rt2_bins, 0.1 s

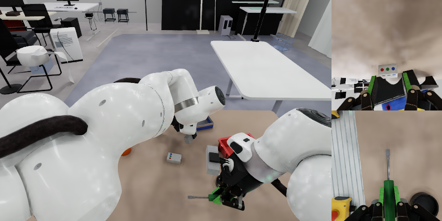R 253 -148 66, 4 36 -93, 99 -10 0, 19. L 601 43 32, 35 62 -70, -87 49 0, 50. Camera -19 15 599, 79 -1 -61, -1 -100 1

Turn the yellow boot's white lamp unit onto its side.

0 128 128 128 128 128 128 255 129 129 126 128 128 128 121
